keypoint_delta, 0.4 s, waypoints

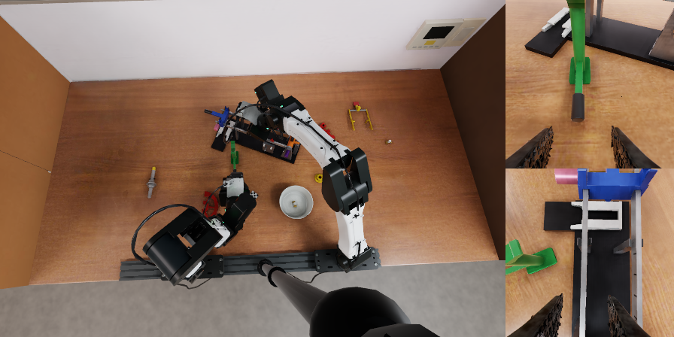R -3 827 416, -47 86 19, 37 -1 93, 32. L -57 903 249, -1 50 87, 100 -3 3, 41. Camera 949, 0 95 31, 100 0 0

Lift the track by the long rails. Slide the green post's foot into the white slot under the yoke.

R500501499503499503499500495 L496502497488504500497501498
